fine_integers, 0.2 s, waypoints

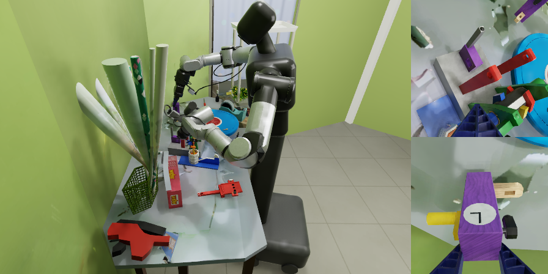R 552 -259 145, 24 10 -96, -33 95 1, 36. L 379 109 188, 44 -62 -65, -44 -78 44, 0. Camera 58 1124 886, 17 -81 -57, -98 -20 0
55153,-25923,14533,-4748,28408,785,3595,37905,10920,18826,23854,-3994,7900,0

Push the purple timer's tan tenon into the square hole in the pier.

54491,-19054,15262,-5025,28389,723,0,37974,10910,18755,23879,-3980,7832,0
